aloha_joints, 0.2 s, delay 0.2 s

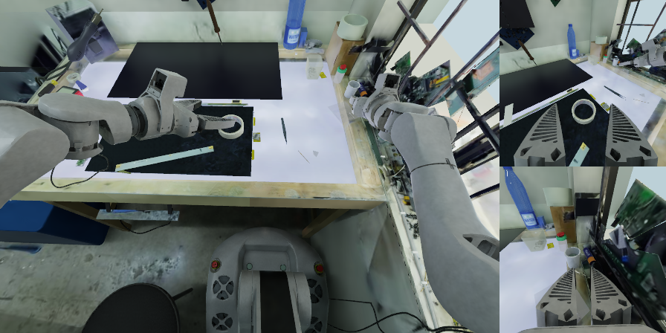R joints -37 3 10 -60 -6 -36 -4, 828 -306 29, 82 -15 -54, -18 -98 0, 36. L joints 53 56 17 -109 -52 47 -14, 648 194 126, 67 -46 -59, -57 -82 0, 119. Camera 233 75 551, 49 2 -87, 4 -100 -1
[0.925, 0.978, 0.302, -1.897, -0.903, 0.825, -0.238, 0.99, -0.639, 0.058, 0.179, -1.054, -0.109, -0.627, -0.074, 0.30]

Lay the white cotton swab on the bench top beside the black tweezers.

[0.925, 0.978, 0.302, -1.897, -0.903, 0.825, -0.238, 1.00, -0.590, 0.065, 0.193, -0.946, -0.108, -0.564, -0.119, 0.30]
